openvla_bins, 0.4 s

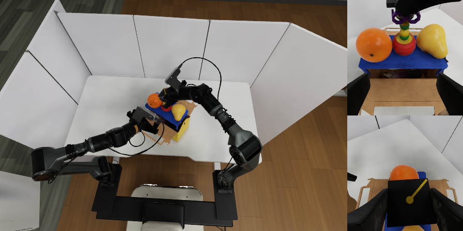R -38 -101 852, -63 -6 78, 55 -74 39, 54. L -105 6 852, 46 -33 82, 82 51 -26, 89. Camera 1067, 1 -46 -89

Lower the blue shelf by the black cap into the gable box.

127 138 149 128 128 128 109 128 128 128 128 128 128 228
